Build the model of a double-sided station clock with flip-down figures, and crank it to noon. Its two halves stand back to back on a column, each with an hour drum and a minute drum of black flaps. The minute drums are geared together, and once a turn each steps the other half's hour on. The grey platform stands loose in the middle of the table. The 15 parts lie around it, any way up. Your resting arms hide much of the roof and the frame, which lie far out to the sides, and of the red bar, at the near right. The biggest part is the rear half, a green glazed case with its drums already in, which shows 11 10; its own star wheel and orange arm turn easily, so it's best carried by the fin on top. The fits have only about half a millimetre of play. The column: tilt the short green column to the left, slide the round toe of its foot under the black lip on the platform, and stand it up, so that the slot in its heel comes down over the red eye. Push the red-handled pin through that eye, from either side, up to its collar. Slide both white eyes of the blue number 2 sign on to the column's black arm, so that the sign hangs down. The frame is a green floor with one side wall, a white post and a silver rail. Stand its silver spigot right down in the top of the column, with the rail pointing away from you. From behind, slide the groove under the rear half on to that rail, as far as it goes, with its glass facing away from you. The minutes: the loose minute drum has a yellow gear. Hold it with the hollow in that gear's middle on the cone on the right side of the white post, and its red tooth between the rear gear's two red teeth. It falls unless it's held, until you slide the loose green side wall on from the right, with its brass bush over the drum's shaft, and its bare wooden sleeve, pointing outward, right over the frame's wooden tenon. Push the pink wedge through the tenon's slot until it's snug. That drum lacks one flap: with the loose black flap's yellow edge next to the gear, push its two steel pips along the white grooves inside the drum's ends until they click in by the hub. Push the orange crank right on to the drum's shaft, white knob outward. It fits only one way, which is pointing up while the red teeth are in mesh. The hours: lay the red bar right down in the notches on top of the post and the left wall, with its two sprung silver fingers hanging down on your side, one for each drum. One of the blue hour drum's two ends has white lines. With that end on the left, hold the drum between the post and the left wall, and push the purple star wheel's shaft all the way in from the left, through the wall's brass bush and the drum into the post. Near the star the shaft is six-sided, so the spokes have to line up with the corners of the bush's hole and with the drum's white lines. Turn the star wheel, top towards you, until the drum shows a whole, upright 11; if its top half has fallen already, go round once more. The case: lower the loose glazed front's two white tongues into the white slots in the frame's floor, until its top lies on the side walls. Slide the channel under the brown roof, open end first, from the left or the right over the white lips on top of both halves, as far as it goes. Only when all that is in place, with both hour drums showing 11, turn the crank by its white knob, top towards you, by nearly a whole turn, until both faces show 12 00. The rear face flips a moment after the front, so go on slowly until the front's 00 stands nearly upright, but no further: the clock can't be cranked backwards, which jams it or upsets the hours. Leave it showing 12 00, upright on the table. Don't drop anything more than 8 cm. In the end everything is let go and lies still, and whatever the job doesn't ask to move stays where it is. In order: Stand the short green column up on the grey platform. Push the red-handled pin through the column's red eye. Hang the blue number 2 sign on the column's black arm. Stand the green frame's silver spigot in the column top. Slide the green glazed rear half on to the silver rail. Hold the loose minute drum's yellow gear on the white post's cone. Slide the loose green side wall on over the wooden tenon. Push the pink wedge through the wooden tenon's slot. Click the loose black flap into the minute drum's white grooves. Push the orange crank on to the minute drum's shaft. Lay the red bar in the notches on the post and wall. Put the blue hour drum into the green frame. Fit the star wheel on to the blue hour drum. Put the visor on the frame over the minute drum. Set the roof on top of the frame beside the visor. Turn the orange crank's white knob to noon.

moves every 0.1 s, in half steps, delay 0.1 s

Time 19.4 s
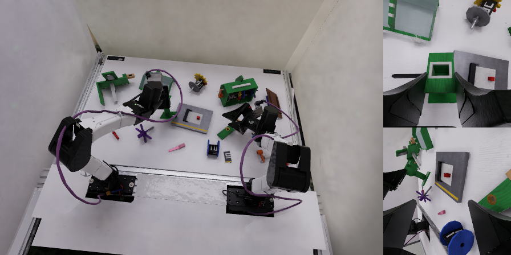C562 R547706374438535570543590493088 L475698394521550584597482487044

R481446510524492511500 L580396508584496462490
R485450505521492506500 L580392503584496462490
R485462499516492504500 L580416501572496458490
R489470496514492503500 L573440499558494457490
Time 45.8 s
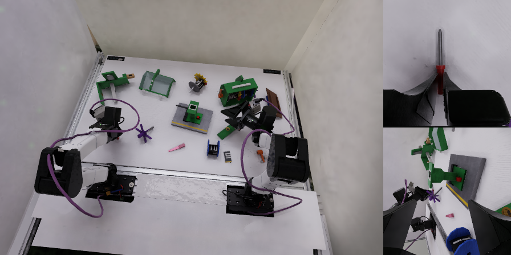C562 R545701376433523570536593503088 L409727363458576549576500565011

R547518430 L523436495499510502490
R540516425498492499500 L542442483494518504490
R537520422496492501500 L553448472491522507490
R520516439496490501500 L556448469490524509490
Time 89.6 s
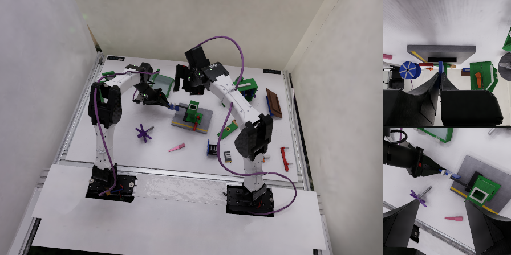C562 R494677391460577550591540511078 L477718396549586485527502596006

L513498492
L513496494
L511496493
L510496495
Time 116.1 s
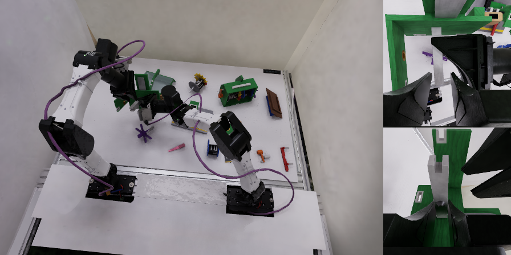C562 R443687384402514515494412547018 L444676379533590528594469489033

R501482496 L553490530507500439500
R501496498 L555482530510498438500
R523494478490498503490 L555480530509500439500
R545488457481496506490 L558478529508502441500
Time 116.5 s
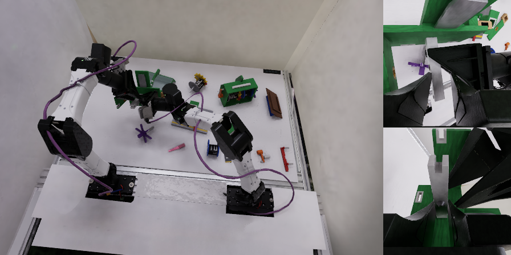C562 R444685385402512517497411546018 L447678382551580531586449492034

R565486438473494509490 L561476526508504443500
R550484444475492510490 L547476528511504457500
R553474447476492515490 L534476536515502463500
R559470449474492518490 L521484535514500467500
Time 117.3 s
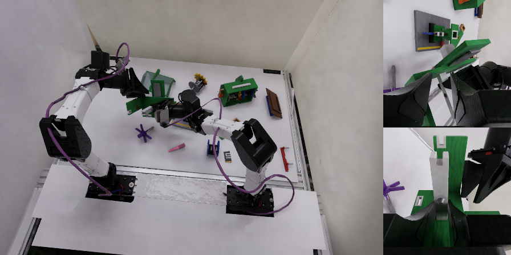C562 R461681370401510511499424565018 L458676388576554535561421489033

R583492460470502513490 L518498521503498467500
R563496465475500510490 L514496516501498473500
R565512468468502507490 L520486516503500467500
R568540469456502503490 L523478519507500462500
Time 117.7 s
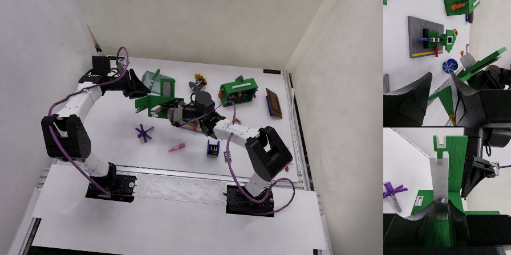C562 R471671365401500511507427567018 L459679390580546537553416490033

R579570469443502499490 L524480517506502460500
R578570490434506500490 L519476513505502468500
R571558511429510502490 L513468511506504477500
R564554540427512503490 L508472507505506485500
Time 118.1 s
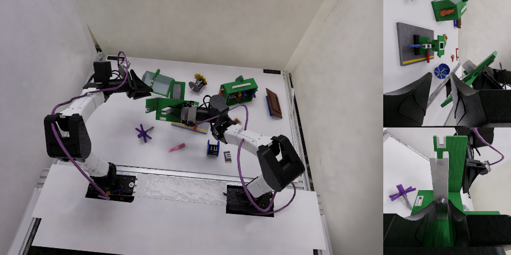C562 R482668361401496511511437577018 L462679392585534540541409490033

R558560557427512501490 L504482499502506490500
R550564563430512500490 L503490497499506491500
R538564560432510501490 L502494494498504493500
R526566556435510502490 L501496496498504495500
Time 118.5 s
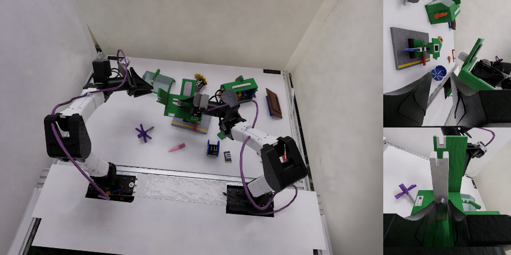C562 R491666367402494518518454587018 L463676393587530540538408488033

R522572551435508502490
R519574543442508501490 L501504498
R517572540445508499490 L500506500
R516570538449510501490 L499506502
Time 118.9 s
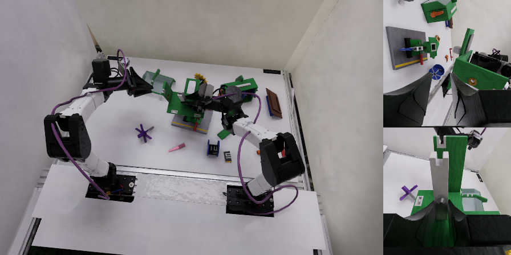C562 R495667372402494520521469593018 L463675393588528538536407487033

R516570540451510501490 L499506502
R516572540451512499490 L499504502
R515574541449512499490
R516572540451512499490
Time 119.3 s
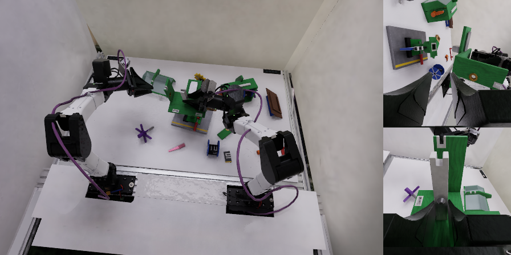C562 R496667374403493522523479595018 L463676393588529538535407488033

R512570536456510499490
R509574533459510496490
R506574530463508495490
R506572530465508496490
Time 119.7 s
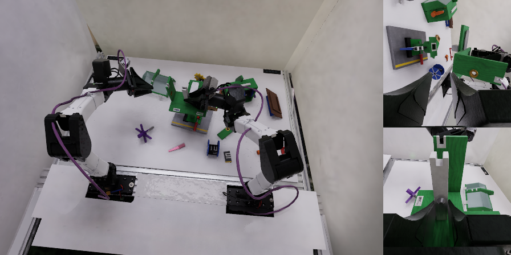C562 R497666375403493523524485596018 L463676393588529538535407488033

R507572528466508494490
R507574528468508495490
R506568525470508494490
R504554518476506496490
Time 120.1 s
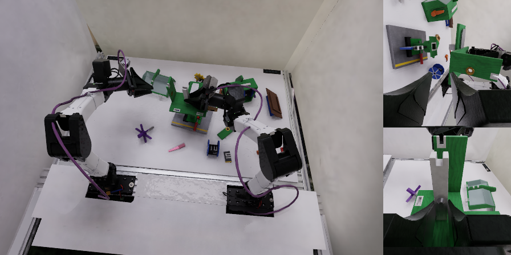C562 R498670377403495525525490596018 L463676392588529538535407489033

R503534510484506496490
R502514505492504499490
hold
hold
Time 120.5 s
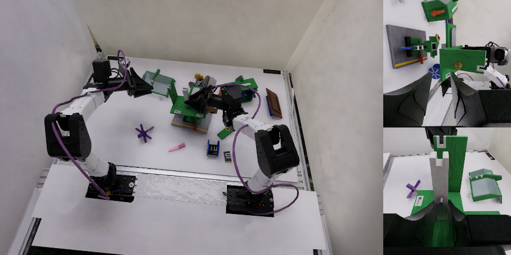C562 R498675378404499528528499596018 L463676392588529538535407489033

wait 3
R499506497502500501490
R499512497503500503490
R499514497
R499520497502500505490
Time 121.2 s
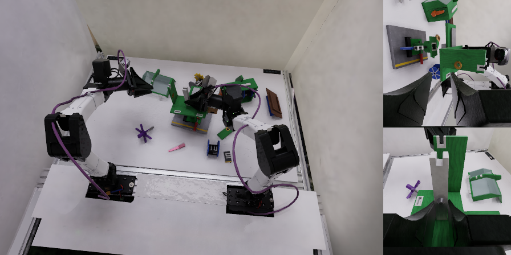C562 R498675379404498528528499596018 L463676393588529538536407489033

R499524497502502507490
R499522497502502507490
R499520497504502508490
R497518497505502508490
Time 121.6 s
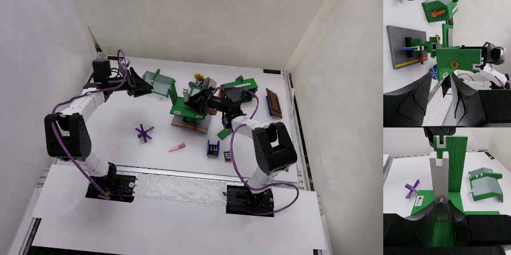C562 R498678379404497529529500596018 L463676393588529538536407488033

R498514495505500508490
R498516495504500508490
R498516495504500508490
R498514495504502508490
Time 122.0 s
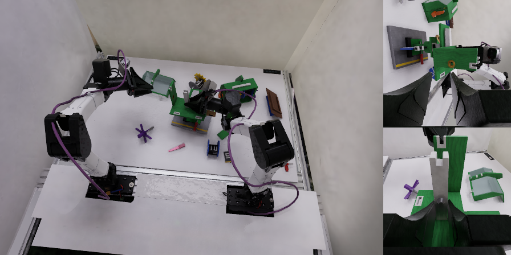C562 R498681379405494529529501596018 L463676393588529538536407488033

R498510493504502506490
R498506493
R498502493
R500502494
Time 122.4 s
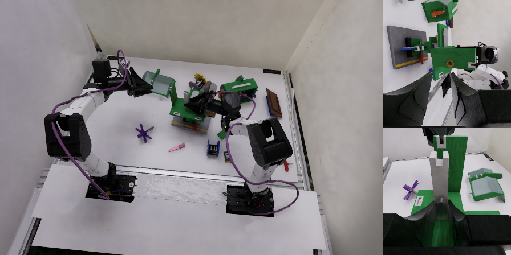C562 R498682379405492530530500596018 L463676393588529538536407488033

R500506494
R499506496
R499504497
hold
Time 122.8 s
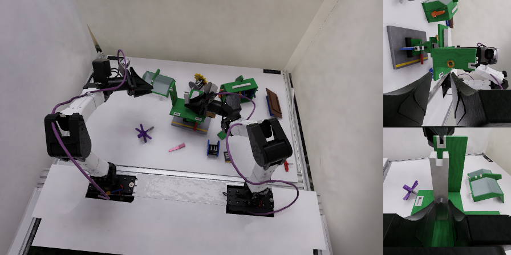C562 R498682379405490530530500595018 L463676393588529538536407488033

hold
hold
hold
R503504499499500504490
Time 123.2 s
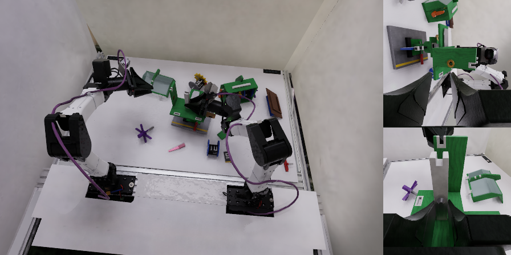C562 R498682379405490530531499595018 L463676393588529538536407488033

R505504498499500508490
R505502498500500506490
R504498499
R503490499
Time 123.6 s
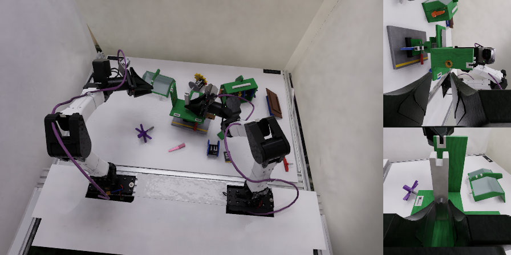C562 R498683379405488531531501595018 L463676393588529538536407488033

R503490499
R503494499
R503494499
R501496498
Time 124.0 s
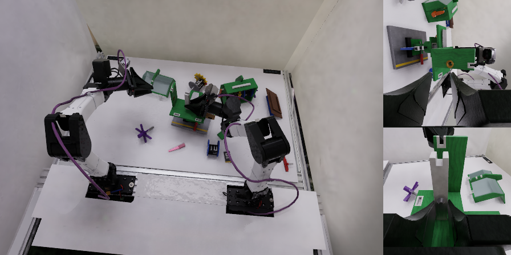C562 R498683379406487530531501595018 L463676393588529538536407488033

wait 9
R500500500
R500502500
R500504500
R500506500
R500510500
R500512500
R499512502
R499512502
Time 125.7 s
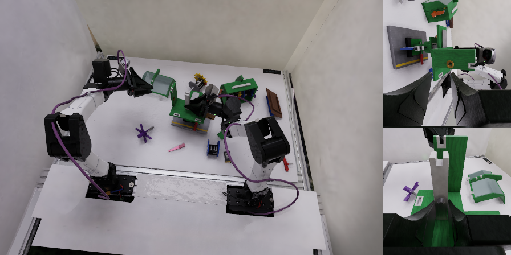C562 R498683378406487530531500595018 L463676393588529538536407488033

R501512504
R499512504
R499512504
R499514504
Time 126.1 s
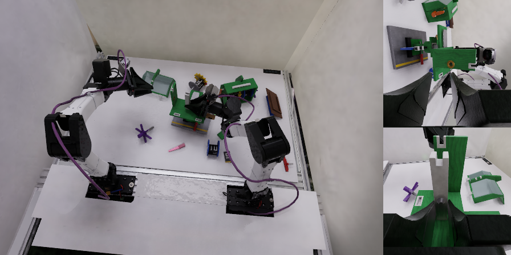C562 R499682378406487530531500595018 L463676393588529538536407488033

R499512502
R499506502
hold
hold
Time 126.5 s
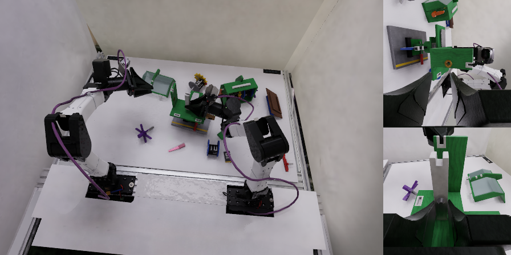C562 R499684379406487530531500595018 L463676393588529538536407488033

hold
R500506500
R500512500499500502490
R500514500
R501516498
R503516497
R503512497
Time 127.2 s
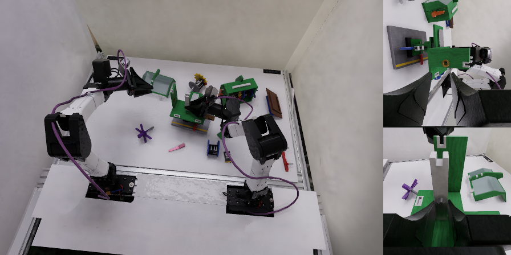C562 R498686379406487530530500595018 L463676393588529538536407488033

R503514497501500503490
R503516499
R503514497
R503516497
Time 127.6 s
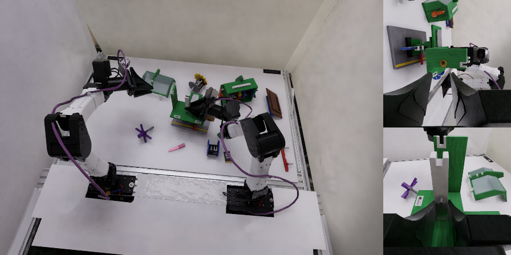C562 R499688379406486530530500595018 L463676393588529538536407488033

R503514497499500504490
R503512497
R503510497
R503504497
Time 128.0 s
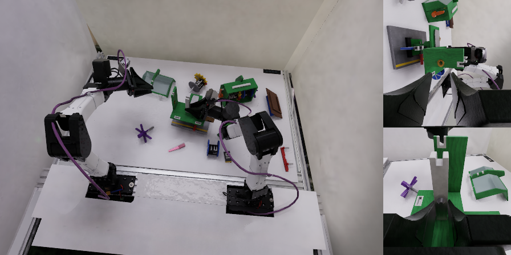C562 R499690379406485529530500595018 L463676393588529538536407488033

R503504497
R503506497
R503504497
R501504498
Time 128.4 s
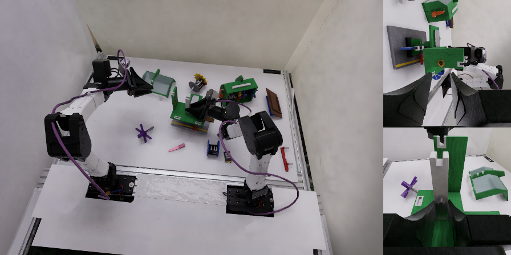C562 R499690379406485529530500595018 L463676393588529538536407488033

R501504498
R500504500
R500504500
R500504500
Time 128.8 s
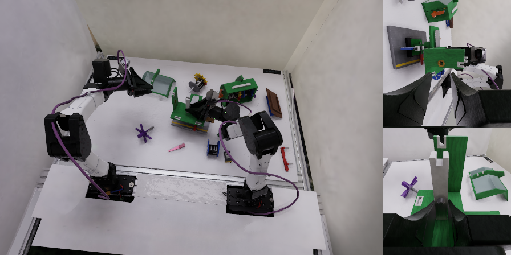C562 R499690378406484529530500595018 L463676393588529538536407488033

R500504500
R500504500
R500504500
R500504500
R500504500
R500504500
R500504500
R500504500
R500504500
R500504500
R500504500
R500504500
R500504500
R500504500
R500504500
R500502500500500500517
R500500500500500500517
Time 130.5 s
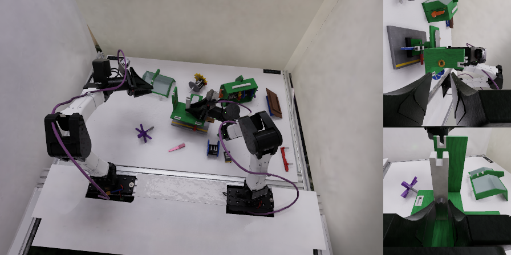C562 R499690378406484530530500595018 L463676393588529538536407488033

R500500500500500500515
hold
R516498497500504500500
R532498493496508499500
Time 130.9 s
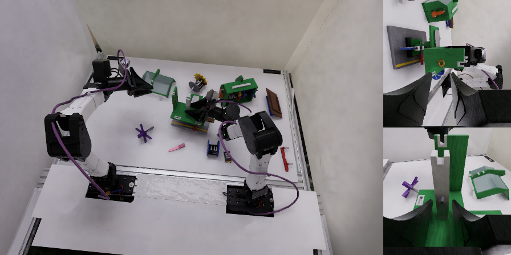C562 R499690378406484530530501595033 L463676393588529538536407488033

R549498488494512498500
R553488487494514498500
R539490493497510497500
R518486498
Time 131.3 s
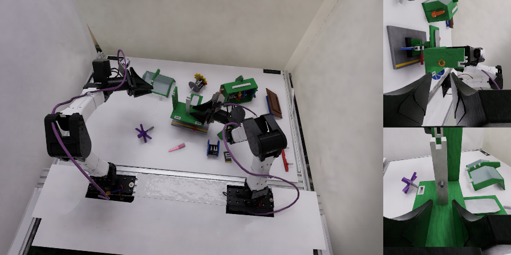C562 R506692376408486536535505593033 L463676393588529538536407488033

R527486518498512495500
R548484537495520492500
R568480552495530490500
R578478562496534488500
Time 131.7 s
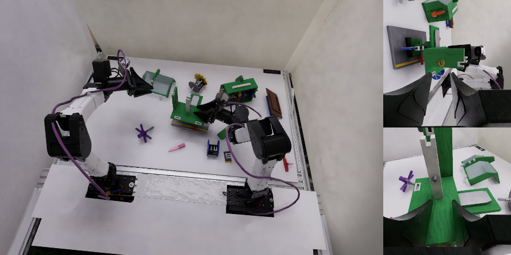C562 R511691378410489541541508591033 L463676393588529538536407488033

R575482563495536485500
R572482566495536485500
R574474571497536484500
R578470573499536485500
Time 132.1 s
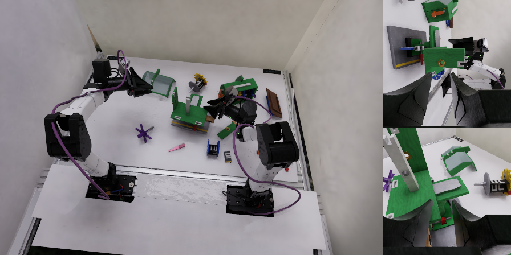C562 R523691386418497556556511582033 L463676393588529538536407488033

R579470571497536484500
R579472569498536482500
R579468569498536482500
R578466566498534482500
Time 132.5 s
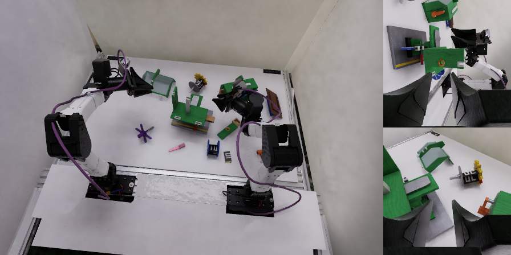C562 R534691396429505570570512570033 L463676393588529538536407488033

R580466567498534482500
R583464566499534480500
R581464563499534480500
R583466564497536480500
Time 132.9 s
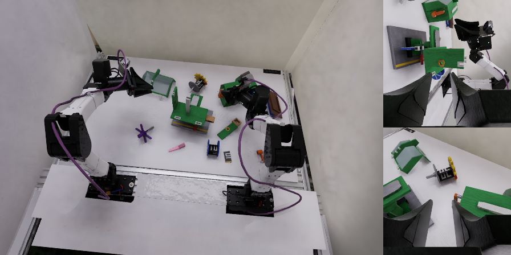C562 R546689405442512581581511557033 L463676393588529538536407488033

R583472564494536481500
R578478560494534481500
R561488548495524485500
R552496538493520485500
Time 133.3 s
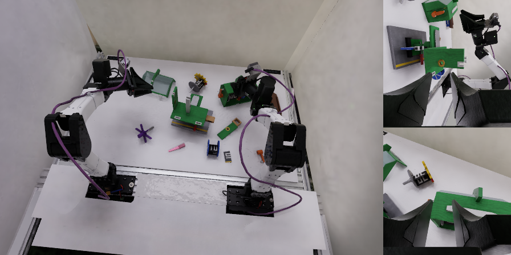C562 R557685414457517589590507542033 L463676393588529538536407488033

R545494533494518487500
R543486535497516486500
R539480533500514487500
R534480529500512487500
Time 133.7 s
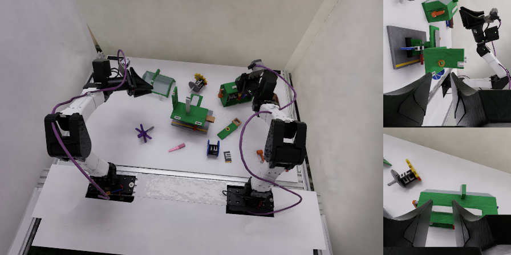C562 R563687418466523591594506534033 L463676393588529538536407488033

R529480525502510488500
R525480524502508488500
R523478523504508489500
R525476524503506491500
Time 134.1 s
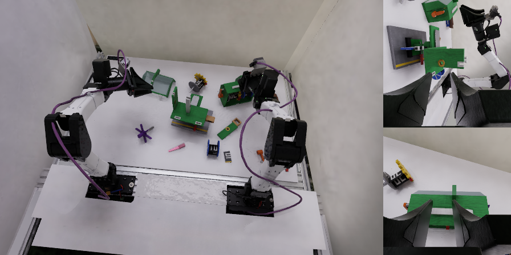C562 R567687420471526592596505529033 L463676393588529538536407488033

R523476523503506491500
R519474519503504491500
R512476515505502491500
R506476513505500491500
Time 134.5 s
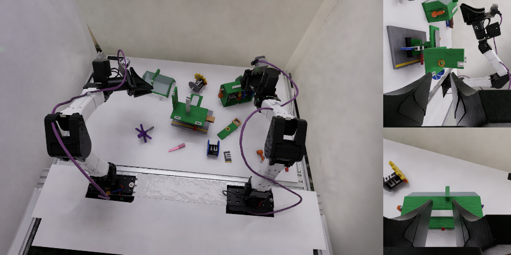C562 R569687421474527593597505525033 L463676393588529538536407488033

R506476513505500491500
R506476513505498491500
R504474512507498492500
R504476512507498492500
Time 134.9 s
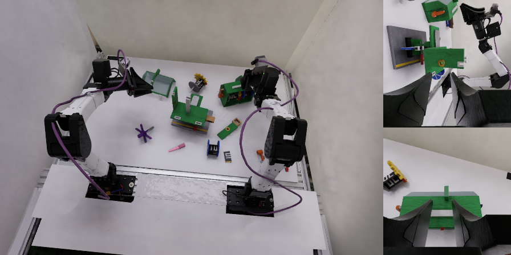C562 R570687422475527593597503525033 L463676393588529538536407488033

R502486505504500495500
R501494503
hold
hold
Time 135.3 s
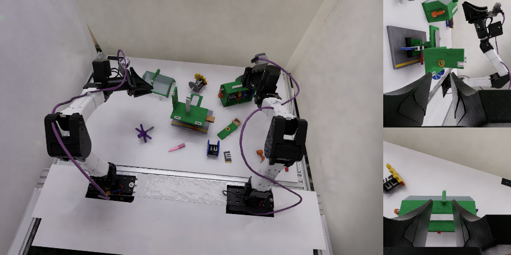C562 R570684423475526593597500525033 L463676393588529538536407488033

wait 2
R500506506
R502514513
R500522519
R499526521
R496522522
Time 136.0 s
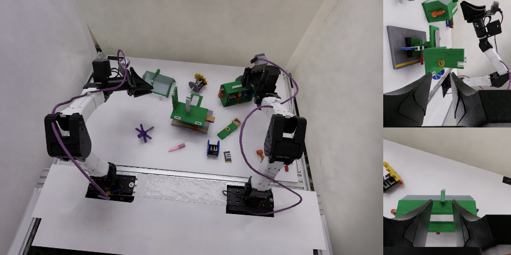C562 R570688424476528593597501525033 L463676393588529538536407488033

R496510524508500501500
R494504528511500500500
R494502528511500500500
R492502527511500500500
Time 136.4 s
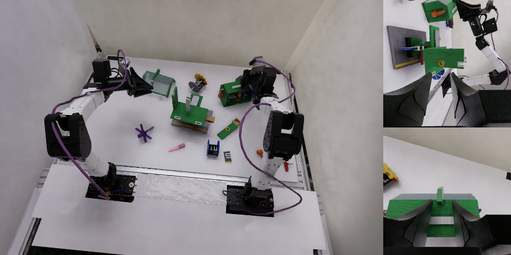C562 R571693427476530593597501524033 L463676393588529538536407488033

R489500524511500500500
R486498521510500502500
R486496521510498502500
R486496521510498502500
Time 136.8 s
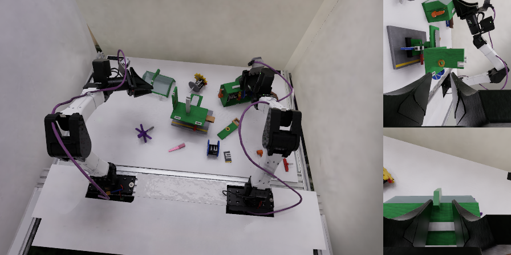C562 R571696429477529593597500524033 L463676393588529538536407488033

R486500521508498501500
R486500516506498502500
R488498510
R489496507
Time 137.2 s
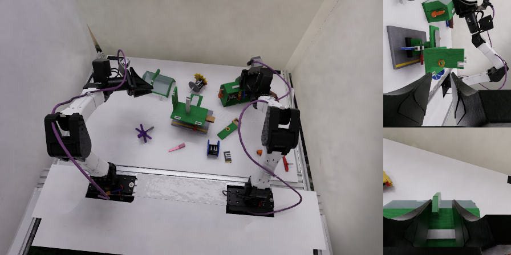C562 R571697431477527593597500524033 L463676393588529538536407488033

R490496505
R490496505
R488496504
R490496503
R492496504
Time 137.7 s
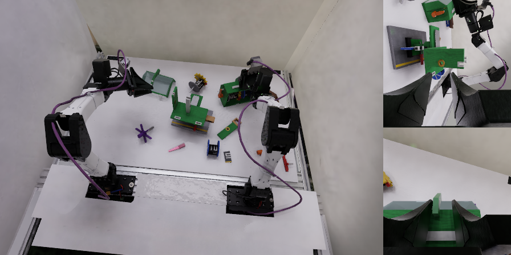C562 R570697432477527593597500524033 L463676393588529538536407488033

R495496502
R499496502
hold
hold
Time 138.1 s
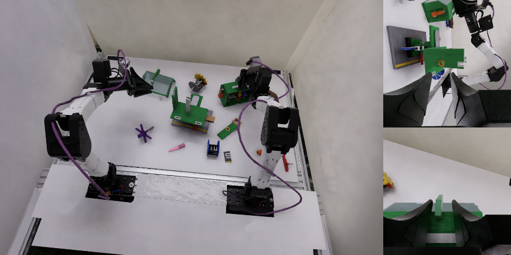C562 R569697432476526594597500525033 L463676393588529538536407488033

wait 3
R494502498
R492502499
R492502499
R494502498
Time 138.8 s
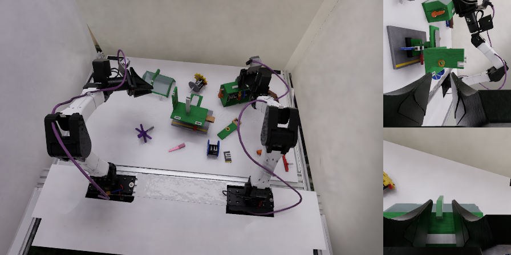C562 R569697432476526594597500525033 L463676393588529538536407488033

hold
hold
hold
hold
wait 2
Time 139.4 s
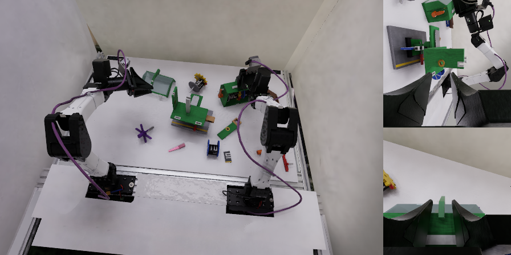C562 R568696432476526594597500525033 L463676393588529538536407488033

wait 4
R499504497
hold
R499504497
R499504497
R499504497
R499504497
hold
